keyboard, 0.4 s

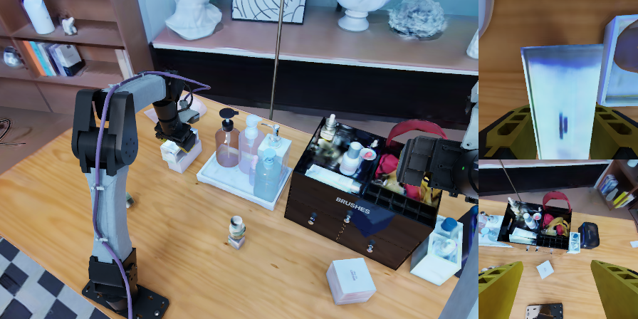R 304 314 272, 32 71 62, 92 -7 -39, 93. L -187 625 657, 7 99 12, 88 0 -47, 50. Camera 705, 0 72 69, 100 0 0

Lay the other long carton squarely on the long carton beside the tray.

L> d1 x42
